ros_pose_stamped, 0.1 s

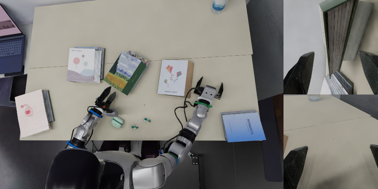R 349 -409 35, 89 -40 -21, -39 -92 5, 82. L 318 57 63, 83 -53 -15, -19 -2 -98, 59. Camera 134 -206 870, 19 14 -97, -1 -99 -15
right_pose: {position: {x: 0.3486, y: -0.4085, z: 0.0350}, orientation: {x: 0.766, y: -0.140, z: 0.610, w: 0.147}}
right_gripper: {position: 0.0816}
left_pose: {position: {x: 0.3183, y: 0.0571, z: 0.0625}, orientation: {x: -0.401, y: 0.643, z: -0.590, w: 0.279}}
left_gripper: {position: 0.0590}

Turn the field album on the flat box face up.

right_pose: {position: {x: 0.3485, y: -0.4086, z: 0.0348}, orientation: {x: 0.766, y: -0.140, z: 0.610, w: 0.147}}
right_gripper: {position: 0.0818}
left_pose: {position: {x: 0.3166, y: 0.0554, z: 0.0611}, orientation: {x: -0.404, y: 0.642, z: -0.592, w: 0.273}}
left_gripper: {position: 0.0603}
